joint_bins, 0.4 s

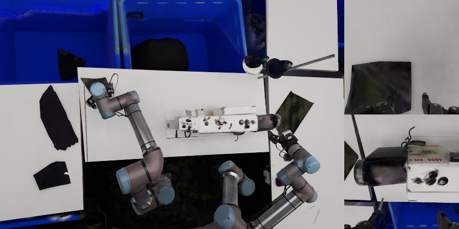R joints 44 -126 109 -95 -70 -41, 378 -342 430, 51 -2 -86, 1 100 -1, 88. L joints 111 -53 76 -112 -90 -81, 617 656 85, -1 0 -100, -98 -21 1, 45. Camera 455 557 1648, 3 -22 -97, -2 -97 22

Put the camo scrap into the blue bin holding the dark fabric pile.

128 128 128 128 128 128 255 127 134 145 103 128 124 130
